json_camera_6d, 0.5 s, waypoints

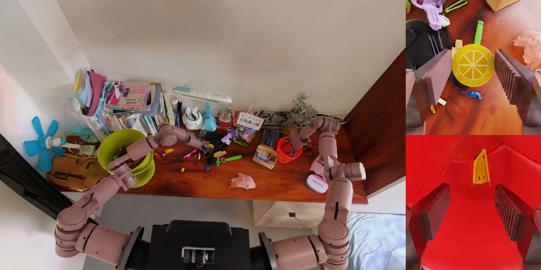R 484 87 1380, -15 45 88, 15 89 -43, 45. L 35 61 1277, 63 29 72, 42 66 -63, 44. Camera 1301, 0 -53 -85
{"right": {"position": [0.484, 0.087, 1.380], "rotation": [0.978, -0.067, 0.199, 0.148, 0.891, -0.429], "gripper": 0.045}, "left": {"position": [0.035, 0.061, 1.277], "rotation": [0.657, -0.696, -0.291, 0.418, 0.657, -0.628], "gripper": 0.044}}

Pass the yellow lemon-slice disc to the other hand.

{"right": {"position": [0.485, 0.088, 1.380], "rotation": [0.978, -0.067, 0.199, 0.148, 0.891, -0.428], "gripper": 0.045}, "left": {"position": [0.072, 0.080, 1.166], "rotation": [0.662, -0.522, -0.537, 0.096, 0.771, -0.630], "gripper": 0.038}}
